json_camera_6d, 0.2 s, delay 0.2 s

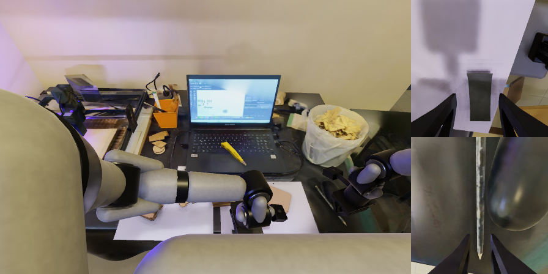R 428 236 647, 0 71 71, 95 -21 21, 21. L 111 280 610, 2 69 73, 15 72 -68, 43. Base. Camera 653, 0 -70 -72
{"right": {"position": [0.428, 0.236, 0.647], "rotation": [-0.298, -0.676, 0.674, 0.955, -0.212, 0.210], "gripper": 0.021}, "left": {"position": [0.111, 0.280, 0.610], "rotation": [0.988, -0.124, 0.093, 0.154, 0.718, -0.679], "gripper": 0.043}, "base": [0.000, 0.000, 0.000]}

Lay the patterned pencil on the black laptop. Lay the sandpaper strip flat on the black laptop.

{"right": {"position": [0.429, 0.241, 0.652], "rotation": [-0.298, -0.677, 0.673, 0.955, -0.212, 0.209], "gripper": 0.022}, "left": {"position": [0.108, 0.283, 0.616], "rotation": [0.987, -0.122, 0.103, 0.160, 0.716, -0.680], "gripper": 0.042}, "base": [0.000, 0.000, 0.001]}
